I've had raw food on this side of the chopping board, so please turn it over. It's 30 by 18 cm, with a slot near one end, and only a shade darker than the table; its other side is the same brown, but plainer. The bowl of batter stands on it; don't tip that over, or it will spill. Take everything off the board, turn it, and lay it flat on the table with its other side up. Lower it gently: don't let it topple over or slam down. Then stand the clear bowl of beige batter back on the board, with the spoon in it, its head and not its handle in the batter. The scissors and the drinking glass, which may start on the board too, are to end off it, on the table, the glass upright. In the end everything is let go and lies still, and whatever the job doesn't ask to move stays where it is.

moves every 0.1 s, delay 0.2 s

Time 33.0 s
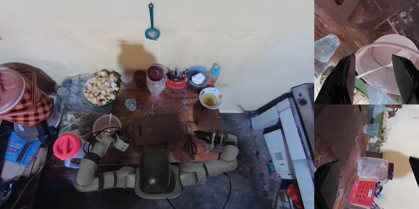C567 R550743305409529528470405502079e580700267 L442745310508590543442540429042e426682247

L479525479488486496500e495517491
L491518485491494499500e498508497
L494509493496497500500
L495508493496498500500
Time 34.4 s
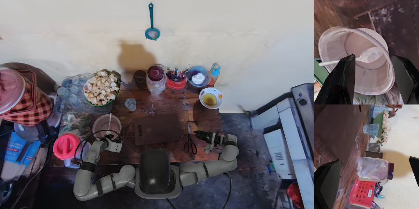C567 R550743305409529528470405502079e580700267 L431751302507593537468537413042e423691240

L457504491492503481500
L460505493496501481500
L467504494500499484500
L482500497502498491500
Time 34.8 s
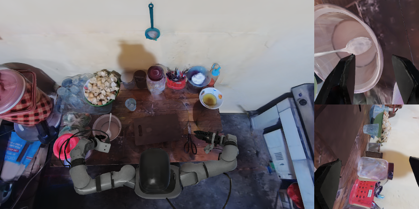C567 R550743305409529528470405502079e580700267 L419753300522594527470533411042e421692246

L491496500503498496500
L497496500502498498500
L499497502502498498500
L499498502
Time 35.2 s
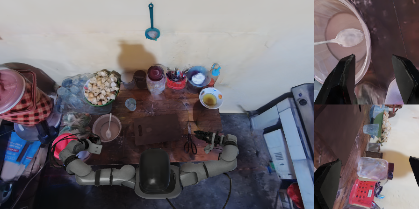C567 R550743305409529528470405502079e580700267 L414754298532591526473535411042e419696254

L499498501
hold
hold
hold
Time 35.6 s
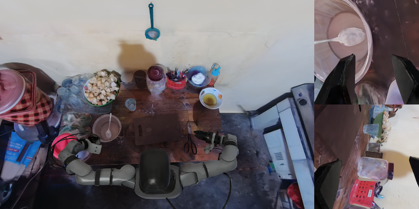C567 R550743305409529528470405502079e580700267 L413754298532590528474537411042e419696254

hold
L501502502501498505500
L503503503503496509500
L505506504503496513500
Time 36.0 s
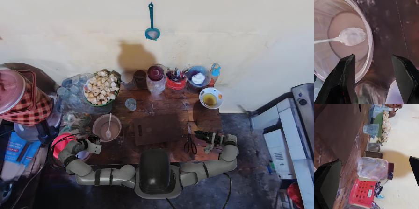C567 R550743305409529528470405502079e580700267 L413754299532590529476538411042e420695253

L508507507504497514500
L508512510503498511500
L507516512503499508500
L506521513502500505500
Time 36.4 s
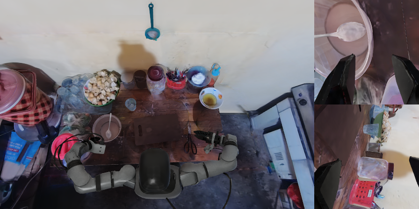C567 R550743305409529528470405502079e580700267 L414756299518592534477537410042e421693246

L504524511500501503500
L504523510
L502520509
L500512505501501502460
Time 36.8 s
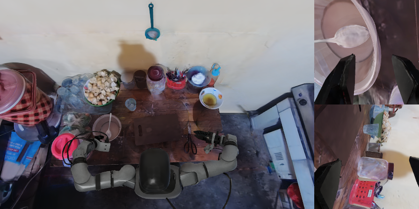C567 R550743305409529528470405502079e580700267 L416763303514593535477538410042e420693248

L499505503501501502460
L500501501500501502473
L501500501500501501493
L502500501500502501494
